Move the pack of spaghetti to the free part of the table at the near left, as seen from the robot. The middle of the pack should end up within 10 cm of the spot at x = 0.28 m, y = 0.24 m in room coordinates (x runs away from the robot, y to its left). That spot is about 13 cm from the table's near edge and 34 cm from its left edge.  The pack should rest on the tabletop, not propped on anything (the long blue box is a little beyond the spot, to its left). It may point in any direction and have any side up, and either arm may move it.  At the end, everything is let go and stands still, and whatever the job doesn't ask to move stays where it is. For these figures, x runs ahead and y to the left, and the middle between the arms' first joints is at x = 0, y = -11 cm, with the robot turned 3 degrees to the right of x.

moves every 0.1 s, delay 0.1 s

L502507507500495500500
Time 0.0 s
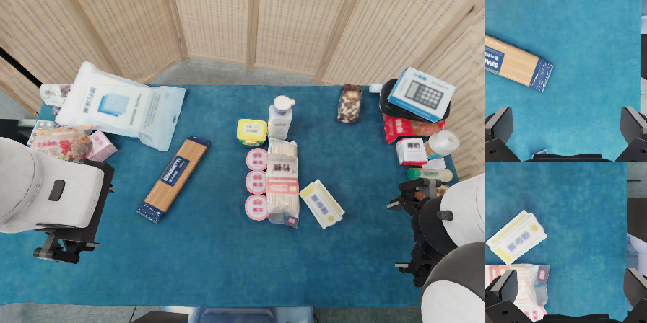C569 R565609258501600499492499400085e555525141 L442611267500600499490499400085e431525150

L503515515500490500500
L507530529500480500500
L510544540499472500500
L513559551498465500500
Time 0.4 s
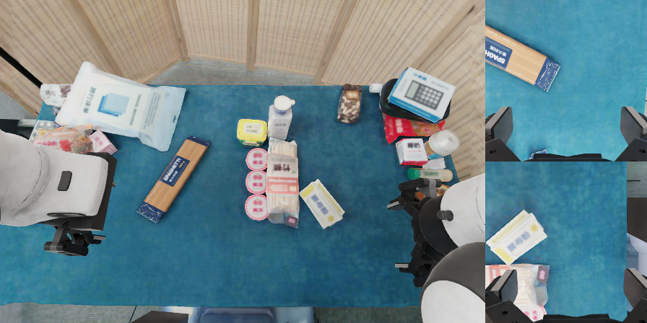C569 R565609258501600499492499400085e555525141 L443613271501600502501502400085e432524154

L514568558497460500500
L515571564496457500500
L515571568496456499500
L516573569496456498500
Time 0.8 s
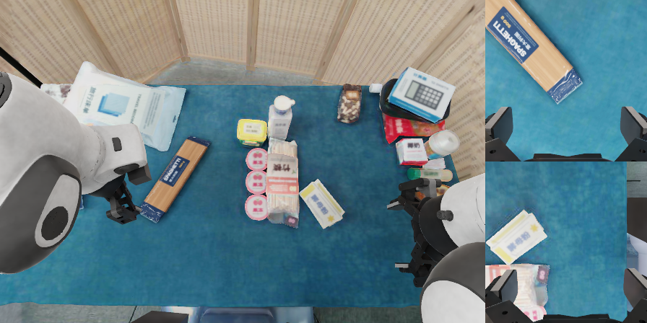C569 R565609258501600499492499400085e555525141 L446629285499600503539503408085e436518175

L516574569497456498500
L514575561497458499500
L511574554498461500500
L508567542498469500500
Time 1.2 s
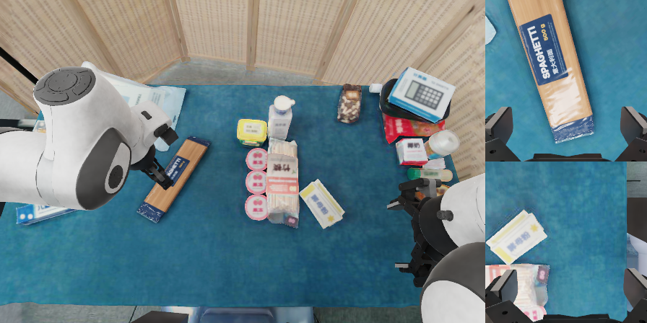C569 R565609258501600499492499400085e555525141 L450648302500600501575501433085e437519204

L506560532499476500500
L504546522499486500500
L501535515500492500500
L500522511500496501500
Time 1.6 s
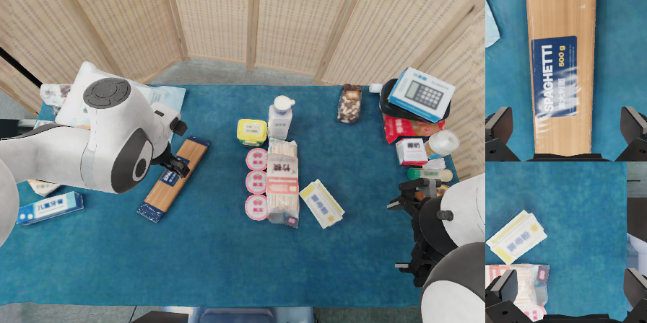C569 R565609258501600499492499400085e555525141 L452664309501600499588499452085e436525222

L499512509
L500507507
L500505506
L500505505
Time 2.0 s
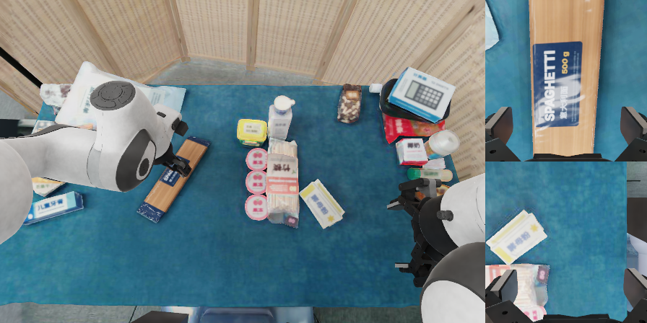C569 R565609258501600499492499400085e555525141 L452667310501600499589499454085e436527226

L500505504
L500505504
L501505503
L500504502
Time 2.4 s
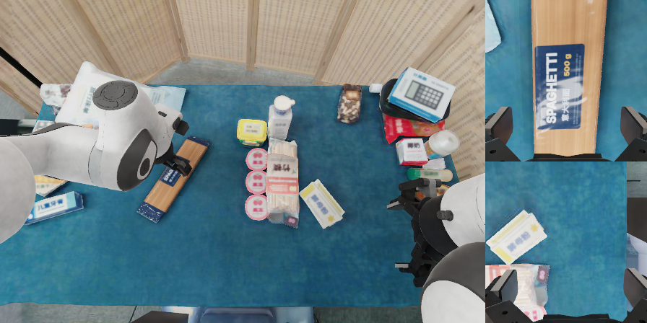C569 R565609258501600499492499400085e555525141 L452668311500600499589500454085e436527227

L500502501
hold
hold
hold
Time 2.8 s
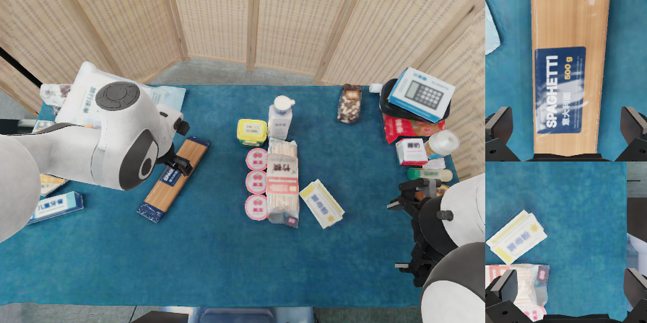C569 R565609258501600499492499400085e555525141 L452669312500600499589500455085e436528228

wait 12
L500508500500501500500
L500517500500502500500
L500525501500503500500
L500534501500503499500
L499536500
L499536501
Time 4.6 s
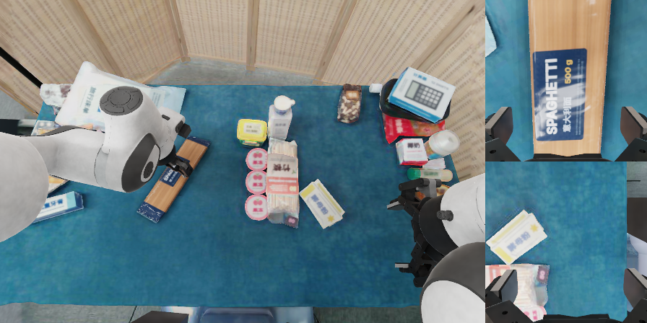C569 R565609258501600499492499400085e555525141 L452673312500600500588500453085e436529231

L499532501
L500528502
L500523503
L501520503
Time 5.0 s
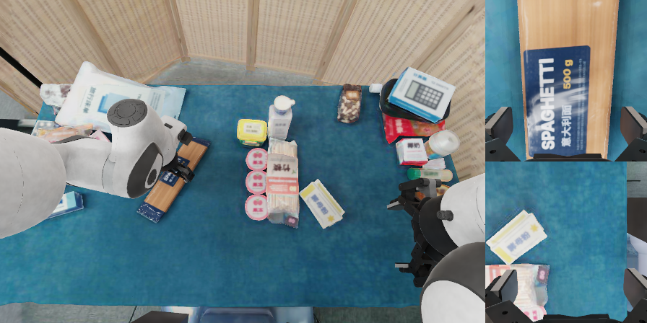C569 R565609258501600499492499400085e555525141 L452681311500600500588500453085e436533235

L500516504
L500514504
L500511504
L500509504
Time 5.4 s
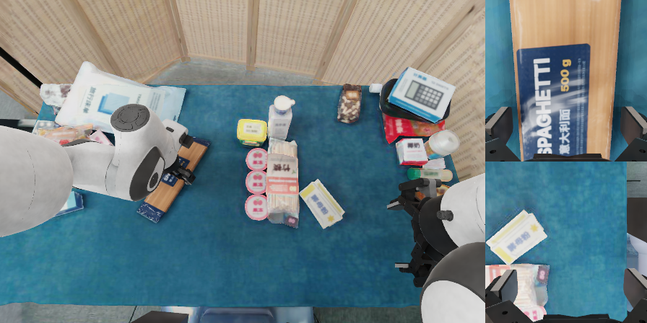C569 R565609258501600499492499400085e555525141 L452683310500600500588499452085e436534237

L500508504
L500508503
L500508503
L500508503
L499507502500500500492
L499507502500500500492
L499505502500500500487
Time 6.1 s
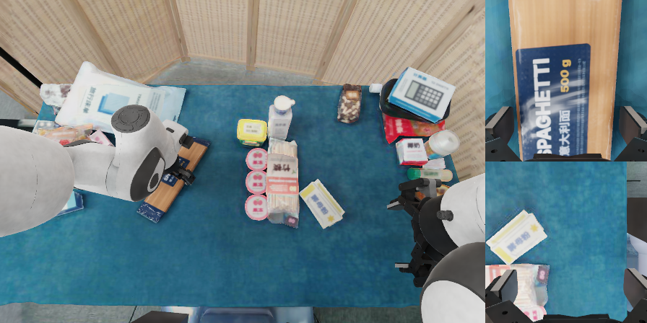C569 R565609258501600499492499400085e555525141 L452684310500600500588500452080e437534238

L500504502500500500494
L500502503500500500460
L501501502500501500460
L501502502500501500460
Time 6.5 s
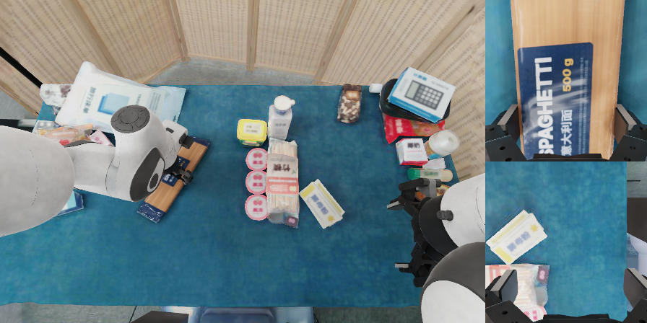C569 R565609258501600499492499400085e555525141 L452684310500600500588500452069e437534238

L501502502500500500460
L501502502500500500460
L501502502
L501502502
L501502502
L501502502
L501502502
L498491499
L496479496
L491466489
L486452481
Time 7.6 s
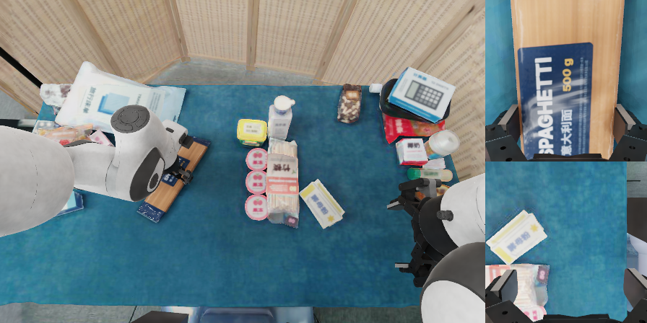C569 R565609258501600499492499400085e555525141 L452684310500600500588500452068e436534237

L486456481
L489464484
L494476487
L498485490
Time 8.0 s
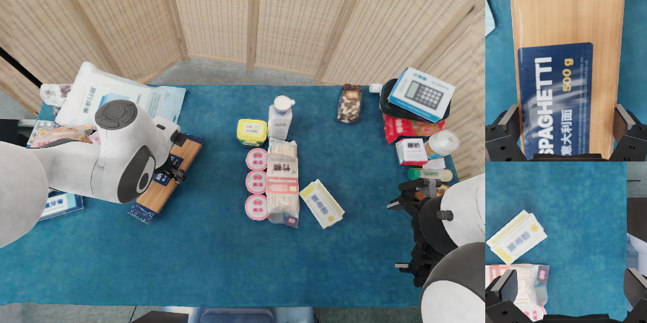C569 R565609258501600499492499400085e555525141 L448675308499600501588501453068e436529230

L500490492
L500491493
L500490495
L499491497
